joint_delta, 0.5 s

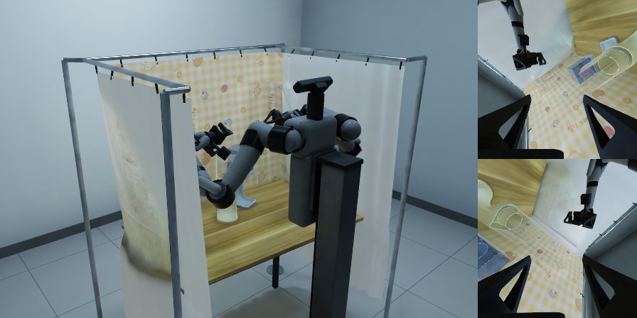R joints -1 46 23 -127 -31 -80 -29, 371 -115 449, 19 93 -30, -43 36 83, 89. L joints 0 45 23 -128 -32 -80 -30, 369 119 441, 22 -93 -31, 42 37 -83, 90. Camera -989 1159 981, 73 -60 -34, -64 -77 0

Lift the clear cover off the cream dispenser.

R161563079762526553451500 L223552179722470550490499
